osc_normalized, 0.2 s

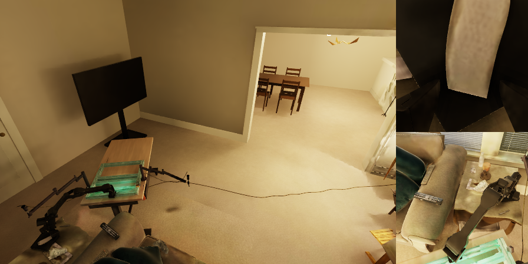R 309 -476 134, 23 -21 -95, -69 -73 -1, 53. Camera 1518 727 1856, -86 8 -51, 10 100 0

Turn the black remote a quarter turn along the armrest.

[-0.015, 0.035, 0.109, 0.003, 0.000, 0.003, -0.24]
